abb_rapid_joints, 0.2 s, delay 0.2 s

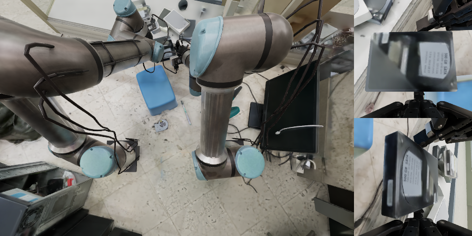R joints 96 -44 124 -223 -74 84, 617 -6 87, 74 36 -57, 56 16 82, 0. L joints 67 -62 109 -146 -100 -131, 592 120 89, 6 -22 -97, -96 -29 0, 1. Camera 78 -10 838, 16 0 -99, 0 -100 0
T_ROB_R: MoveAbsJ [96.1,-44.3,123.5,-222.5,-73.6,84.1], vmax, fine, tool0;
T_ROB_R: g_MoveTo 0.1;
T_ROB_L: MoveAbsJ [66.7,-61.5,109.0,-146.1,-100.1,-130.9], vmax, fine, tool0;
T_ROB_L: g_MoveTo 0.7;

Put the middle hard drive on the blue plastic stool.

T_ROB_R: MoveAbsJ [102.0,-44.3,137.3,-236.9,-74.6,85.4], vmax, fine, tool0;
T_ROB_R: g_MoveTo 0.4;
T_ROB_L: MoveAbsJ [63.1,-73.7,131.4,-158.2,-99.2,-137.6], vmax, fine, tool0;
T_ROB_L: g_MoveTo 0.0;
